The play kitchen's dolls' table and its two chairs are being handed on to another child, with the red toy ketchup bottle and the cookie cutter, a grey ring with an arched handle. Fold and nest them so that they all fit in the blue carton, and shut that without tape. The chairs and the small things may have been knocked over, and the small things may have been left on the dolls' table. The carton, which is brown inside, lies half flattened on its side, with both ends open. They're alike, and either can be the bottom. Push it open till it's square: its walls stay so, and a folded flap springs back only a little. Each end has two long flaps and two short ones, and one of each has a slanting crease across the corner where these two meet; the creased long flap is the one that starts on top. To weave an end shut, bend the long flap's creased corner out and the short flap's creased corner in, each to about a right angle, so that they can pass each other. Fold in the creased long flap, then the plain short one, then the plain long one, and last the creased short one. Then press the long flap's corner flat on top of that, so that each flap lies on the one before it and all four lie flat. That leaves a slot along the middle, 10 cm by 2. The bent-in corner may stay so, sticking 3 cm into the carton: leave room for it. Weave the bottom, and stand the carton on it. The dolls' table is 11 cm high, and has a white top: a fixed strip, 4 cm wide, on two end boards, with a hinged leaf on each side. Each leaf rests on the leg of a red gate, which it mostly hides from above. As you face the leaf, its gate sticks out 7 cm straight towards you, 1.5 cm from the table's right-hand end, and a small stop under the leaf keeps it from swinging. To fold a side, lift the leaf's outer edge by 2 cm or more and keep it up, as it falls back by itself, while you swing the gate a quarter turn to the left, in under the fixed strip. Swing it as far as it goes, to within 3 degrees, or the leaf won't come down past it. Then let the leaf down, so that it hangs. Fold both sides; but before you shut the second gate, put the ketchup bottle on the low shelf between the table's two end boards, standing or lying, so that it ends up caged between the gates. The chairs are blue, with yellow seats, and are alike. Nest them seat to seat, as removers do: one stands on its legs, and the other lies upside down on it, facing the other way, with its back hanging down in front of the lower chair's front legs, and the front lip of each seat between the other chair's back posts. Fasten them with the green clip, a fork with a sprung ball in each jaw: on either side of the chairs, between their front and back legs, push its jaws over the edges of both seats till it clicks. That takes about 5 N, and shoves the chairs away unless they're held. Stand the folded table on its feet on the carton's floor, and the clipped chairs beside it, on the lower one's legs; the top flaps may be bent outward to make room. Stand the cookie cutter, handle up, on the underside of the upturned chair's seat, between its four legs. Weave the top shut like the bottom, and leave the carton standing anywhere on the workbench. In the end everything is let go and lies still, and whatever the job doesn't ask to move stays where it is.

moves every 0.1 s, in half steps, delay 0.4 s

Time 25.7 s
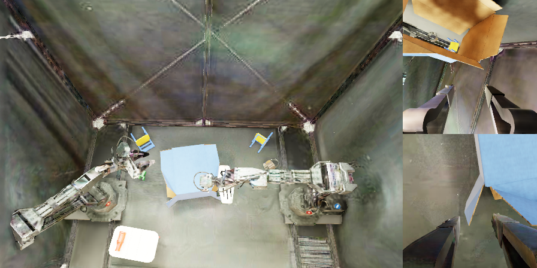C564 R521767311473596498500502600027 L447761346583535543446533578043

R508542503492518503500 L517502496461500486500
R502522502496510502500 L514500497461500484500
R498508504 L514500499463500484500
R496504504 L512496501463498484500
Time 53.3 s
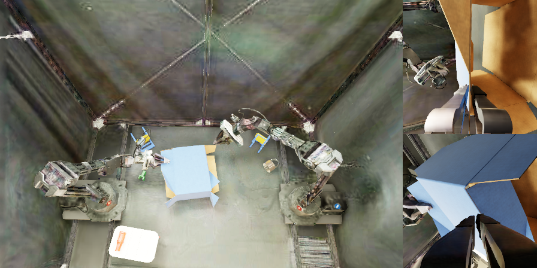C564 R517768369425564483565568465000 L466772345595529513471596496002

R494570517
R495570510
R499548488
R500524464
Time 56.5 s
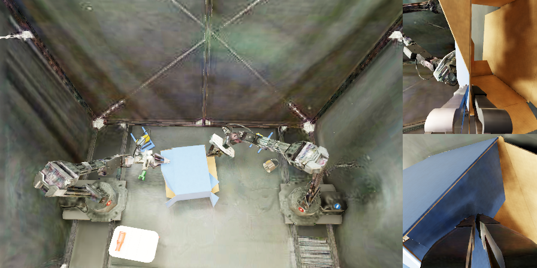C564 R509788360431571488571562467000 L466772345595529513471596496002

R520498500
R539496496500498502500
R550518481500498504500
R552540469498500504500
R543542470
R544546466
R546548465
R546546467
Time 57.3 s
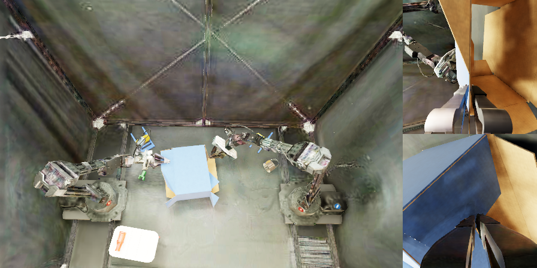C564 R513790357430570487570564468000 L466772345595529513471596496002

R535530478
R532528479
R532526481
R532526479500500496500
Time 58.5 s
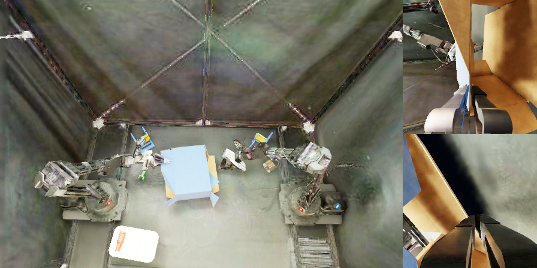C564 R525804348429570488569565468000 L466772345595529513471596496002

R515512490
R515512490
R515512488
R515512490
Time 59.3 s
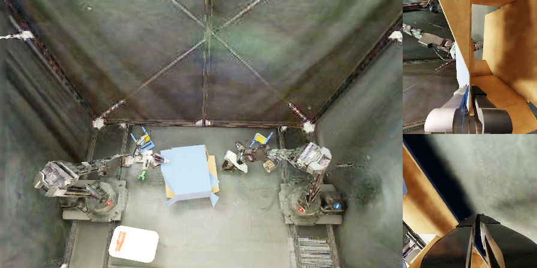C564 R527806346430570489569564467000 L466772345595529513471596496002

hold
hold
hold
R495504493
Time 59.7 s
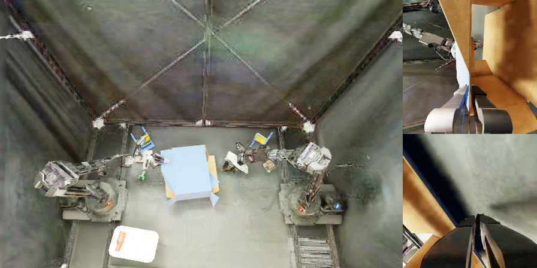C564 R528806345430571488570563467000 L466772345595529513471596496002

R492508485
R483506488
R475504487
R473502491
R468498497
R464480498
R460464498
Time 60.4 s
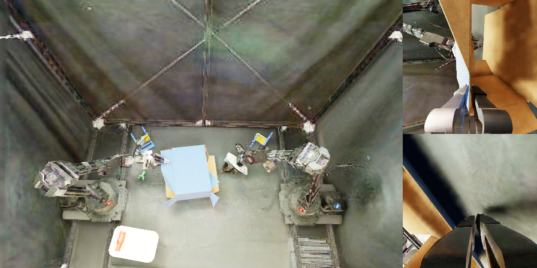C564 R527808344431571488570563466000 L466772345595529513471596496002

R454456497
R446448496506496505500
R448454497506496505500
R456462497505496507500
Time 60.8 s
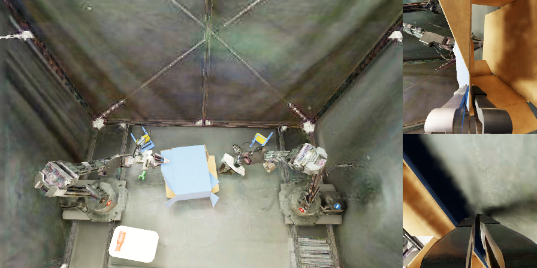C564 R524808343431572488571561465000 L466772345595529513471596496002

R464470498505498507500
R466472498504498504500
R466472498504500504500
R466476498504498504500
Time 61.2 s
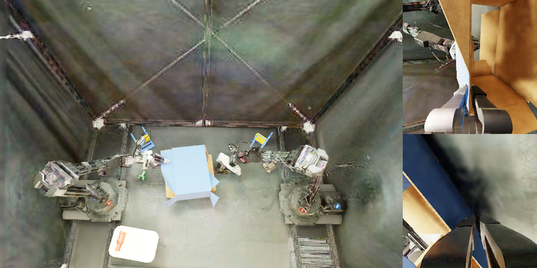C564 R518804342432573487572560465000 L466772345595529513471596496002

R472480499504498504500
R478480500503500506500
R482484500
R482484500
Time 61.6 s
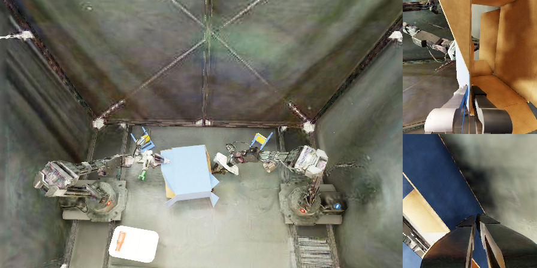C564 R515802342432573487572561466000 L466772345595529513471596496002

R484486498
R486486499
R488488499
R490488499
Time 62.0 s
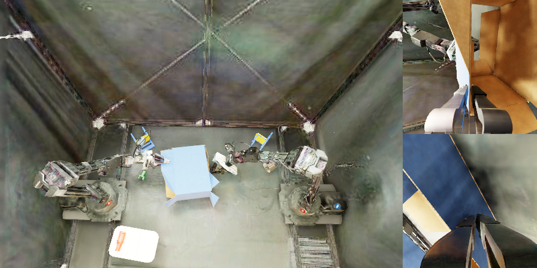C564 R514801342432572488571562466000 L466772345595529513471596496002

R492490499
R494492499
R496494500
R498494500
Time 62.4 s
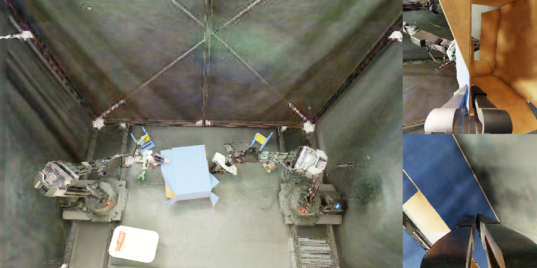C564 R513801342431572489571562466000 L466772345595529513471596496002

hold
R498494502
R500496500
R500496502
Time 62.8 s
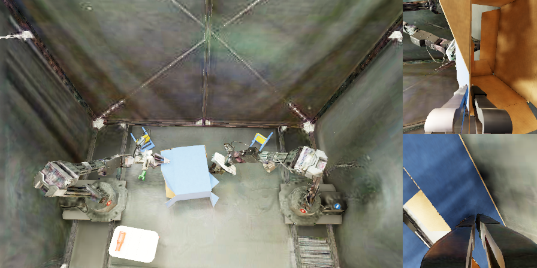C564 R512800342431571489570563467000 L466772345595529513471596496002

hold
hold
hold
R524488499502502498500
R549474495506504497500
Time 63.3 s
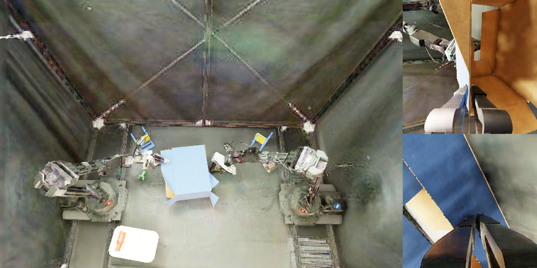C564 R512800342430571489570563467000 L466772345595529513471596496002

R578460482517512494500
R595460472525520493500
R594466470529524493500
R591476475527526493500
R572494487519522494500
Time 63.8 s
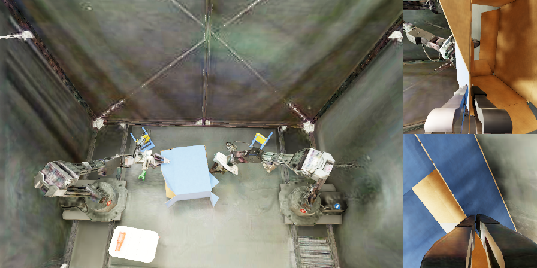C564 R515794341429570492569565468000 L466772345595529513471596496002

R569500497521522494500
R572500502523526494500
R562494503526530497500
R550494501528532499500
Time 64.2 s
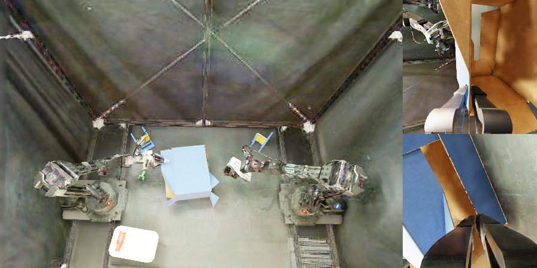C564 R528784336430570513564570469000 L466772345595529513471596496002

R518498478522518500500
R490502457518502498500
R473506447517494496500
R470502443512494499500
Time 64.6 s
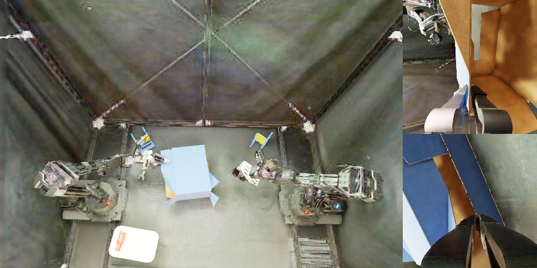C564 R537779335431564533557576470000 L466772345595529513471596496002

R468498438508492501500
R471496437508490501500
R473490437508492503500
R474484437508496505500
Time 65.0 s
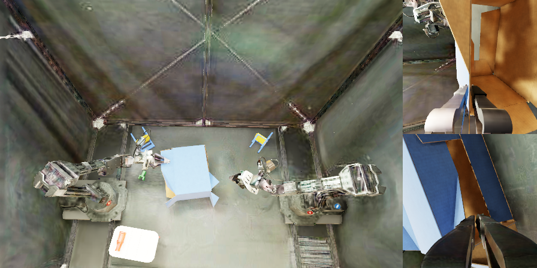C564 R535775326429558541553581476000 L466772345595529513471596496002

R476484439506498505500
R470492441508506501500
R462498442510514499500
R461502450510516499500
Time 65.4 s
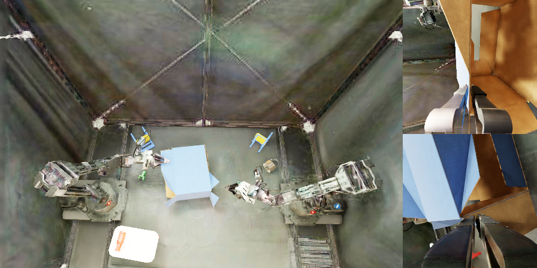C564 R529770314424553537549585480000 L466772345595529513471596496002

R461536466511520491500
R458562483514526485500
R463570492514524483500
R472578499512524483500
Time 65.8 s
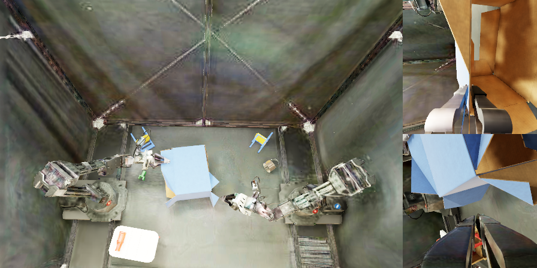C564 R523766302423549541545587480000 L466772345595529513471596496002

R476588503512522485500
R477594506512522485500
R483592508512520485500
R489588509511518487500
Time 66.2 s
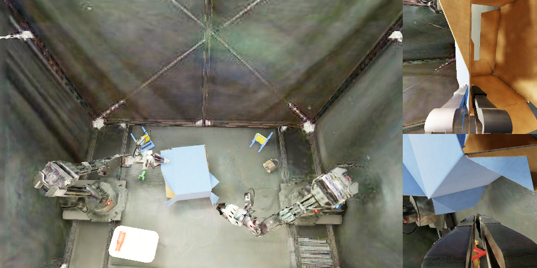C564 R516773297432552552547585477000 L466772345595529513471596496002

R511560529509510491500
R529534547509504493500
R546522559509502493500
R554512564507502495500
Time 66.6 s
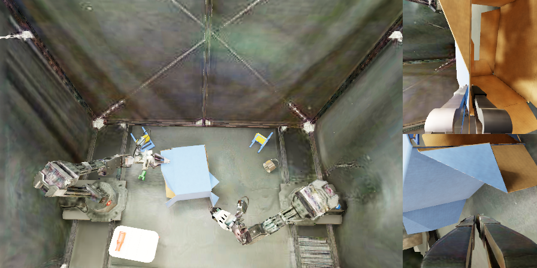C564 R511786296442554561549583473000 L466772345595529513471596496002

R556514564506502497500
R553520566506502497500
R541522573507502495500
R526518577507500495500
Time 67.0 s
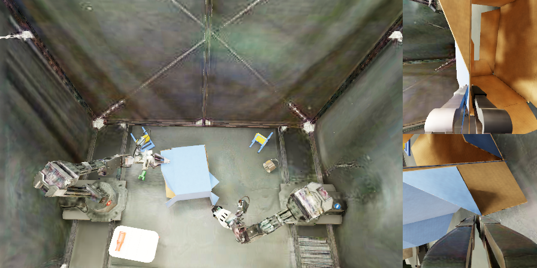C564 R515791300445554563550582473000 L466772345595529513471596496002

R514514578507502495500
R504512577507502495500
R497510568505502494500
R495508562505502494500
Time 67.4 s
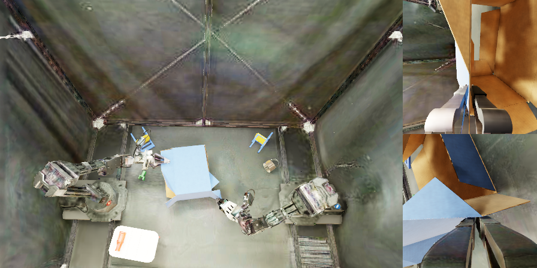C564 R521793308444554563549583473000 L466772345595529513471596496002

R499508548507502495500
R494508536507502495500
R489508527507500495500
R488510523505500494500
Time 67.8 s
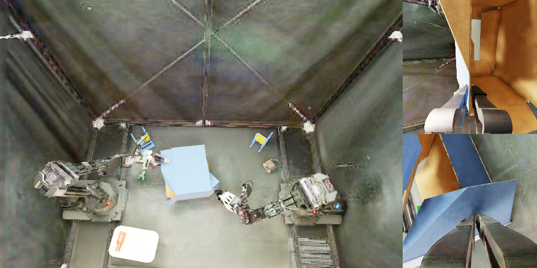C564 R520793318444554563549583473000 L466772345595529513471596496002

R492510521505500494500
R492512519507502495500
R490512519507502495500
R488514519507502495500
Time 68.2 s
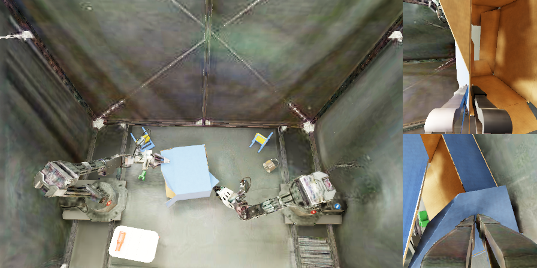C564 R518792321445554564549583473000 L466772345595529513471596496002

R488512519507500495500
R492512519507500495500
R496512516505500494500
R499510514505500494500
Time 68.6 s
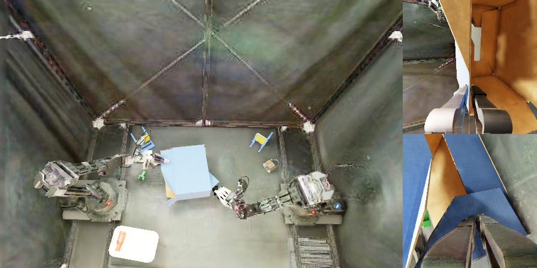C564 R515792322445554564549583473000 L466772345595529513471596496002

R499510512505500494500
R499510512504498496500
R499510512506498497500
R499510510504498496500
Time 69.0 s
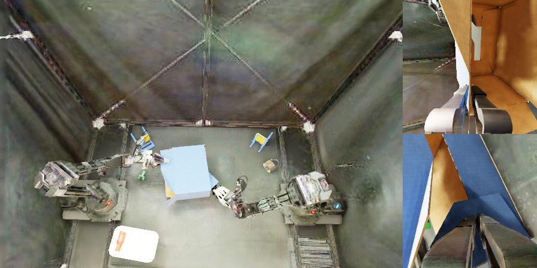C564 R514793323446554564550582473000 L466772345595529513471596496002

R499504506
hold
hold
hold
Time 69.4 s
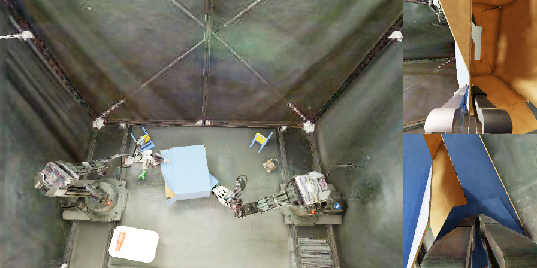C564 R514793324446554565551582474000 L466772345595529513471596496002

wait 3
R527490493502500498500
R556478488504498498500
R558476486
R566474487508496497500 L497498508
R575468492511496495500 L497498508
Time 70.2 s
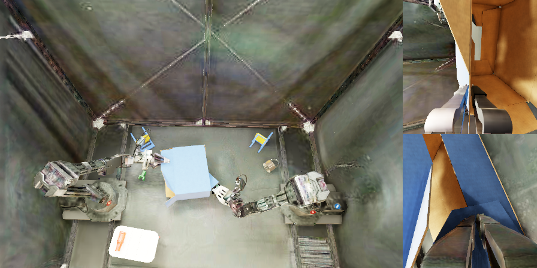C564 R514794325446554565552582475000 L466772345595529513471596496002

R585462493513496495500 L497500506
R565474495511498495500 L497500506
R561452498510494501500 L497500506
R564428503510492505500 L499498506
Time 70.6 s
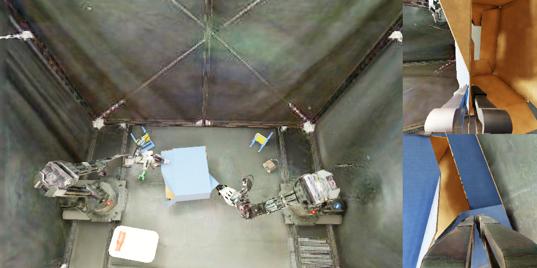C564 R522789323445552566553582479000 L466772344595529511471596496002

R526434519493490505500 L500498504
R484460535480492502500
R470484541476496499500
R462480540479490506500
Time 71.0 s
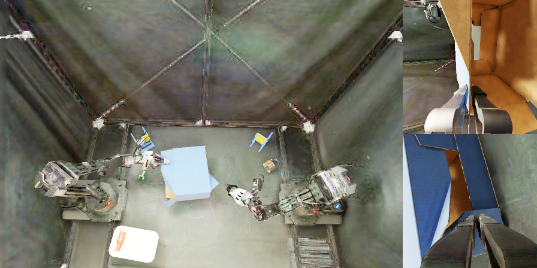C564 R532780322442547567553584487000 L466772344595529512471596496002

R454474531481480512500
R444496520481482512500
R435522509479486510500
R440536494481488504500
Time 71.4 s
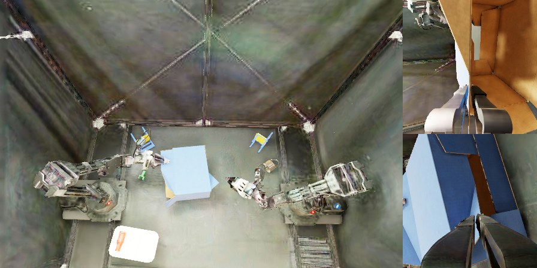C564 R530772327437551559552584483000 L466772345595529512471596496002

R468548483490492501500
R492558477
R497564470
R498572464
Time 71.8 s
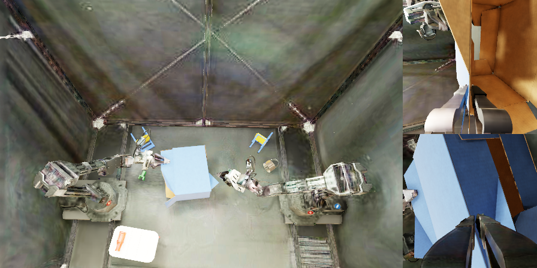C564 R519771330428552546548585478000 L466772345595529512471596496002

R493560469
R492552477
R488530485
R482516484
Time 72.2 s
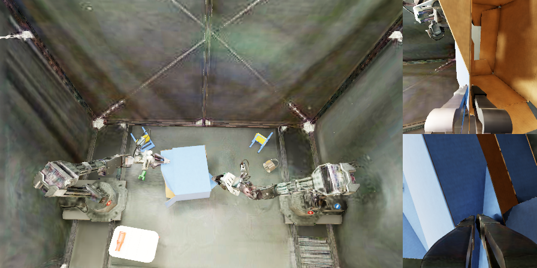C564 R515779327426552543546585476000 L466772345595529512471596496002

R486508484
R493504487
R497502488
R499500488 L502502496
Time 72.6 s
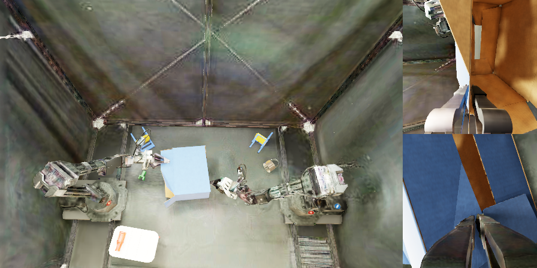C564 R513786325427553544548585477000 L466772345595529513471596496002

R509500487
R518500486 L502500496
R522498484
R521500488
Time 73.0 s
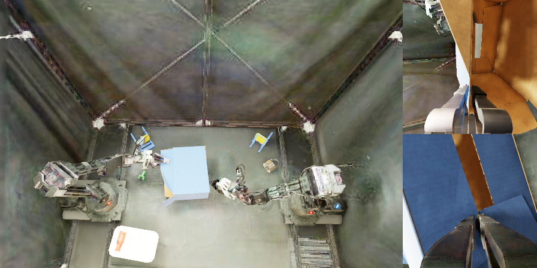C564 R512787325428553544548585477000 L466772345595529513471596496002

R523498494
R525500495
R527500495
R527500495
R523500496
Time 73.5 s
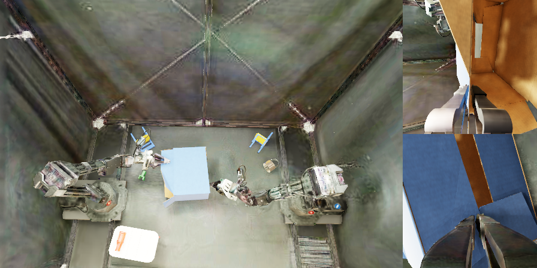C564 R514786323427553543548585478000 L466772345595529513471596496002

R517502496
R515504496
R513506495
R512506499
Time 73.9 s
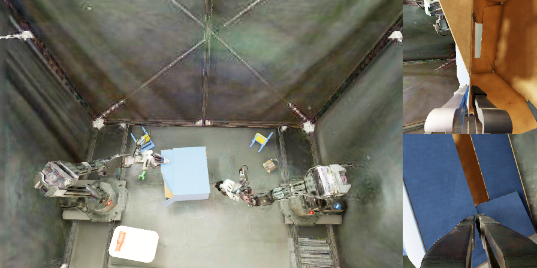C564 R516786323427553543548585478000 L466772345595529513471596496002

R512504499
R510504497
R506502497
R502502500
hold
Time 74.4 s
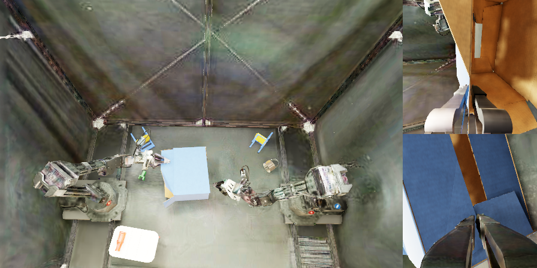C564 R517786323427553543548585478000 L466772345595529513471596496002

hold
hold
hold
R530500503
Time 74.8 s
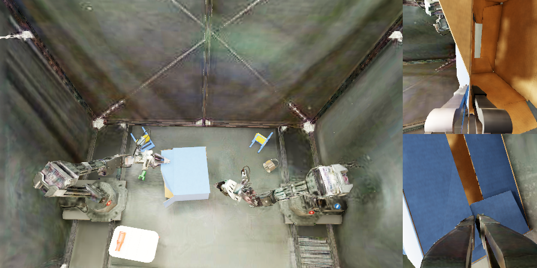C564 R518786323427553543548585477000 L466772345595529513471596496002

R560500504
R566500505
R570498505 L504488500500500502498
R576500504 L508472503499500506498
R570500503 L510470499501502506498
R570478503 L514460501503502508498
R576456506 L518452502503502512498
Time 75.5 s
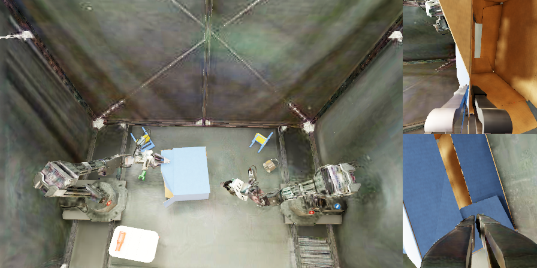C564 R527786324427553543548585476000 L466772345595530513471596495002

R572436504 L528438503504500521498
R566426501 L534430504505502529498
R562424499494500499500 L542430504506504535498
R561422498492502499500 L545432511508504539498
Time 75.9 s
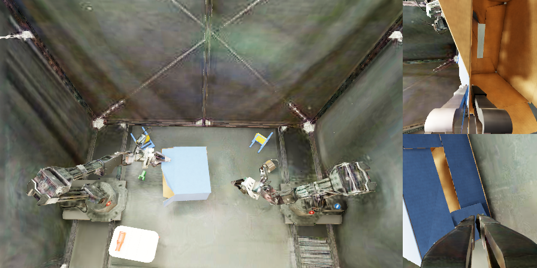C564 R540782325427552544547585478000 L468766345593535512466594493002

R534450498492502499500 L547442511510504541498
R509476495492502501500 L549448513511504543498
R494492495 L553460514511506543498
R490494495 L555468514510506541498
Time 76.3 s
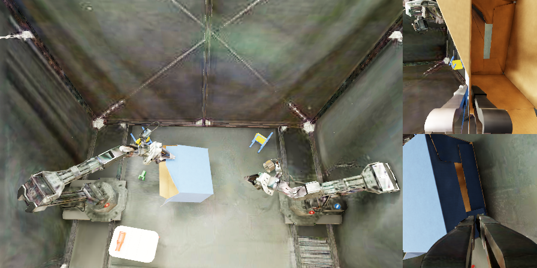C564 R553768326427552544548585480000 L474756344585551509450586488002

R490494497 L557474512506504539498
R488494495 L553480512505502533498
R490498497 L545482511505502525498
R494500497 L537486510504502519498
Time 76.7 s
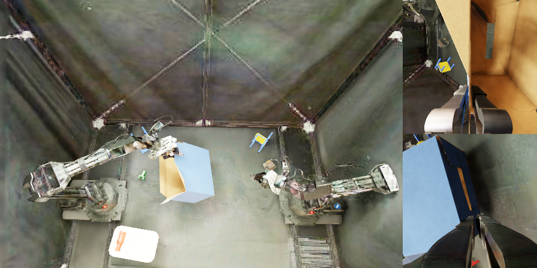C564 R557764326427553544548585476000 L482749345569572507428569489003

L533486510504500515498
L527486507503500510498
L526488505503500506498
L522488504503500506498
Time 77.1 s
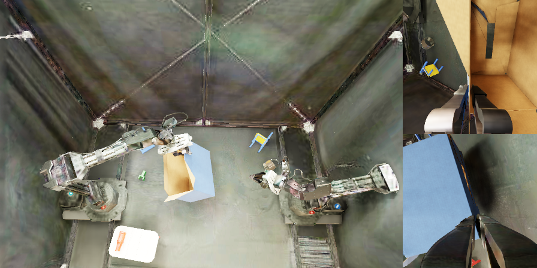C564 R556763326427553543548585476000 L490748346552585506416552490003

L522488504503500506498
L520486504504502504498
L519486506504500502498
L514484503
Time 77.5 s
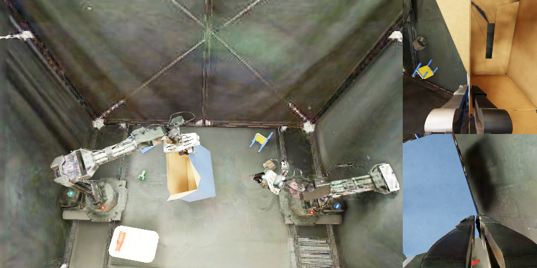C564 R556763326427553543548585477000 L494748346544589506411545490003

L508484503
L506486503
L506484503
L506486505
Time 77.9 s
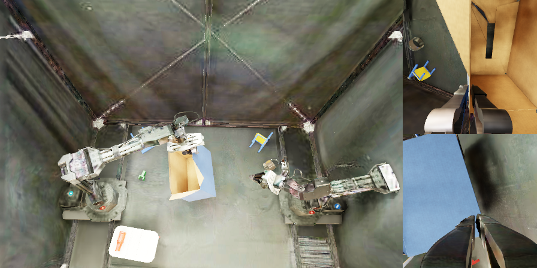C564 R556763326427553543548585477000 L497749346540592506409540490002

L506486503
L502490502
L502492500
L498494498
